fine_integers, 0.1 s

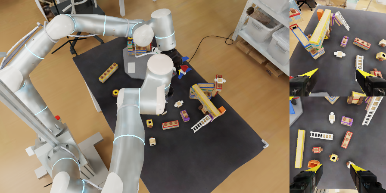R 524 -206 217, 0 0 -100, 0 -100 0, 57. L 743 -73 179, 0 -43 -90, -99 -10 5, 76. Camera 181 -611 1260, 28 41 -87, 83 -56 0
52414,-20604,21693,31395,39,12,5727,74321,-7294,17851,20676,-18524,4169,7559

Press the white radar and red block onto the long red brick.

52386,-20621,21678,31397,41,19,5854,73662,-9388,14185,20100,-18814,4181,7700
